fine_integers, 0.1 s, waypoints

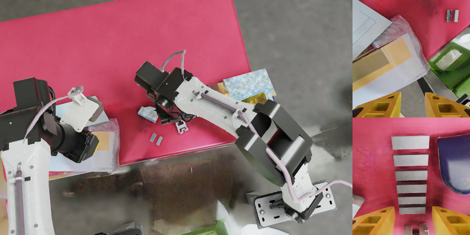R 304 -12 15, -1 -1 -100, 0 -100 1, 36. L 260 212 155, -1 -26 -97, -64 -74 20, 21. Camera 111 36 959, 19 -5 -98, -23 -97 0
30401,-1194,1460,31274,1,-115,3612,26018,21179,15465,27189,-9932,1199,2145

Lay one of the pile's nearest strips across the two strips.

30402,-1193,1365,31294,-10,-187,3592,26018,21135,15460,27217,-9928,1188,2206
